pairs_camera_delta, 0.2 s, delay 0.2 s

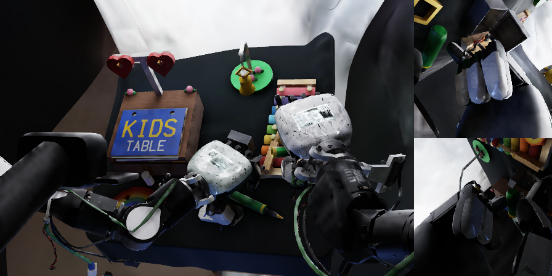R 128 22 670, -24 28 93, 8 96 -27, 16, tips 14 88 73, 13 47 77, 17 73 10, 36 72 1, 51 71 -11. L 70 114 784, 75 55 36, 48 -83 29, 36, tips 39 -101 74, 37 -39 77, 22 -73 14, 35 -72 0, 48 -70 -14. Camera 724, -22 -55 -80

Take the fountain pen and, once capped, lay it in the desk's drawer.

R: position x=+0 y=+0 z=+0 grip=-16 thumb thumb_x=+0 thumb_y=+0 thumb_z=+0 index index_x=+0 index_y=+0 index_z=+0 | L: position x=+0 y=+0 z=+1 rotation rx=+0.2 ry=+0.1 rz=-0.1 grip=-36 thumb thumb_x=+0 thumb_y=+10 thumb_z=-3 index index_x=+0 index_y=-10 index_z=-3
